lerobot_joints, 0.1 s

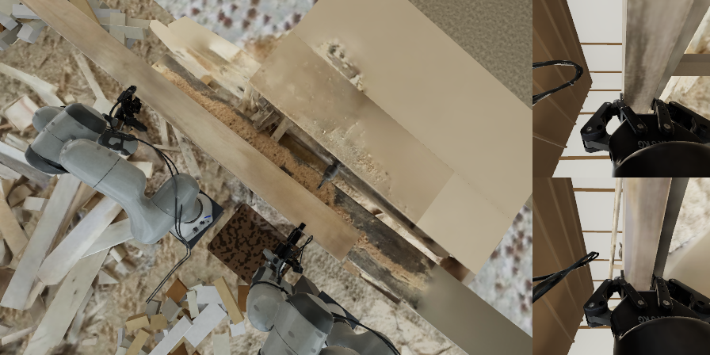R joints 88 43 5 -140 -91 87 94, 243 -35 34, 100 5 -1, -1 0 -100, 53. L joints 90 53 0 -110 -109 96 76, 248 987 26, 94 33 -1, -1 -1 -100, 53. Camera 196 127 1094, 11 9 -99, 63 -78 0
{"right_j1.pos": 88.3, "right_j2.pos": 43.5, "right_j3.pos": 4.8, "right_j4.pos": -139.6, "right_j5.pos": -90.8, "right_j6.pos": 86.9, "right_j7.pos": 93.7, "right_grip.pos": 61, "left_j1.pos": 89.9, "left_j2.pos": 53.3, "left_j3.pos": -0.5, "left_j4.pos": -110.3, "left_j5.pos": -108.6, "left_j6.pos": 96.1, "left_j7.pos": 75.6, "left_grip.pos": 61}

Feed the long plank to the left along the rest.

{"right_j1.pos": 88.5, "right_j2.pos": 43.6, "right_j3.pos": 4.7, "right_j4.pos": -138.4, "right_j5.pos": -91.6, "right_j6.pos": 86.9, "right_j7.pos": 92.8, "right_grip.pos": 15, "left_j1.pos": 90.2, "left_j2.pos": 52.7, "left_j3.pos": -0.7, "left_j4.pos": -109.4, "left_j5.pos": -108.8, "left_j6.pos": 96.1, "left_j7.pos": 74.3, "left_grip.pos": 14}
